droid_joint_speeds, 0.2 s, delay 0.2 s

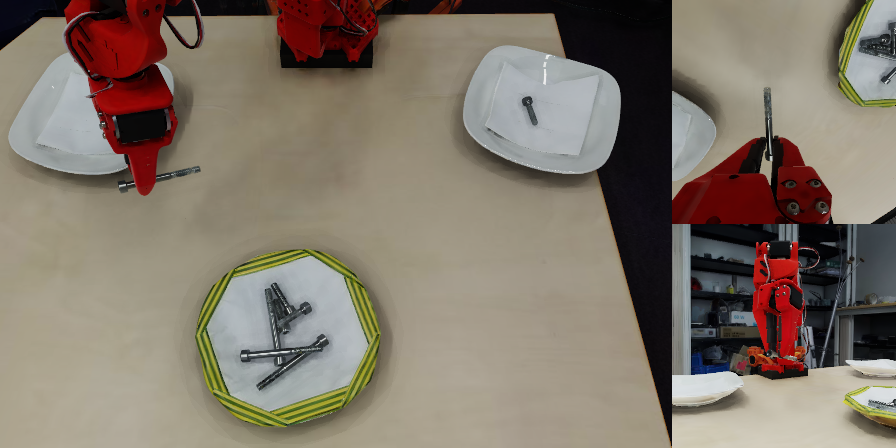R joints 34 12 -6 68 62, 227 -142 86, 25 -17 -95, 88 44 15, 5. Camera 460 10 457, -47 0 -88, 0 100 0

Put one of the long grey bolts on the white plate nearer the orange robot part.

[0.40, 0.07, -0.06, 0.14, 0.47, 1.00]
